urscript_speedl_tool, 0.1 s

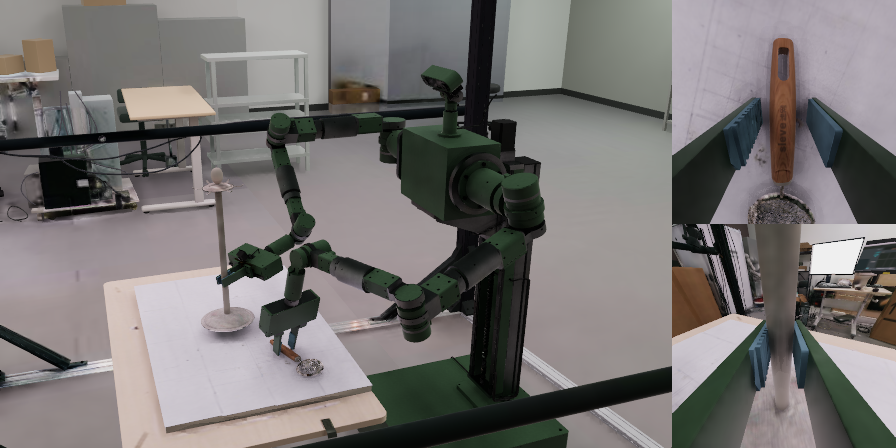R -307 796 1733, -68 19 -70, -72 0 70, 18. L -136 929 1610, -16 97 20, 77 0 64, 41. Base. Camera 948, 0 34 94, 100 0 0

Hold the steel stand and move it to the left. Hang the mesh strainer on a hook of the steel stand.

speedl(in_tool([0.000, 0.000, 0.000, 0.00, 0.00, 0.00]), a=5) # right
rq_move(255) # right
speedl(in_tool([0.000, 0.000, 0.000, 0.00, 0.00, 0.00]), a=5) # left
rq_move(255) # left
set_base([0.000, 0.000, 0.00])
